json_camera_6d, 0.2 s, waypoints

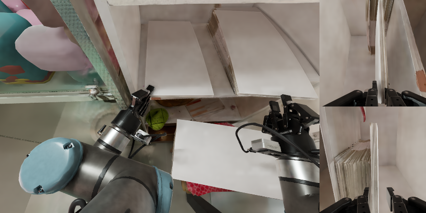R 373 -15 348, 25 -86 44, 2 -45 -89, 34. L -34 -58 402, 48 -77 42, -2 47 88, 13. Camera 410, 2 -46 -89
{"right": {"position": [0.373, -0.015, 0.348], "rotation": [-0.969, -0.230, 0.096, 0.019, -0.453, -0.891], "gripper": 0.034}, "left": {"position": [-0.034, -0.058, 0.402], "rotation": [0.878, 0.432, -0.204, -0.023, 0.466, 0.884], "gripper": 0.013}}

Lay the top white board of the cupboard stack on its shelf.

{"right": {"position": [0.371, -0.015, 0.348], "rotation": [-0.969, -0.228, 0.095, 0.019, -0.452, -0.892], "gripper": 0.034}, "left": {"position": [-0.032, -0.041, 0.432], "rotation": [0.880, 0.430, -0.202, -0.022, 0.463, 0.886], "gripper": 0.000}}
